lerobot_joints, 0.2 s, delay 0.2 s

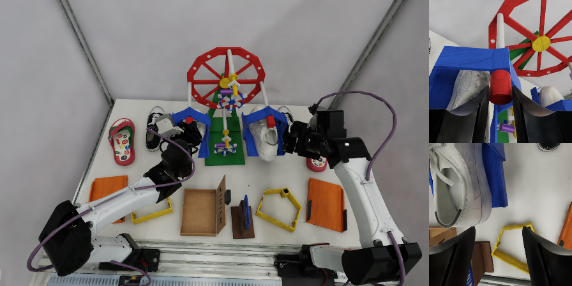R joints 7 76 81 -53 -5 17, 328 -240 257, 66 16 -74, -5 -97 -25, 59. L joints -44 76 50 27 -49 -31, 375 117 302, 100 10 2, 7 -83 56, 26. Camera -127 33 931, 57 0 -82, 3 -100 3
{"right_j1.pos": 6.6, "right_j2.pos": 75.7, "right_j3.pos": 81.1, "right_j4.pos": -53.2, "right_j5.pos": -4.5, "right_j6.pos": 17.5, "right_grip.pos": 69, "left_j1.pos": -43.5, "left_j2.pos": 76.0, "left_j3.pos": 50.0, "left_j4.pos": 27.2, "left_j5.pos": -48.5, "left_j6.pos": -31.5, "left_grip.pos": 30}

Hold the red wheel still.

{"right_j1.pos": -7.4, "right_j2.pos": 86.4, "right_j3.pos": 94.3, "right_j4.pos": -57.8, "right_j5.pos": -31.7, "right_j6.pos": 20.0, "right_grip.pos": 70, "left_j1.pos": -46.1, "left_j2.pos": 78.4, "left_j3.pos": 62.8, "left_j4.pos": 16.9, "left_j5.pos": -51.2, "left_j6.pos": -12.8, "left_grip.pos": 0}
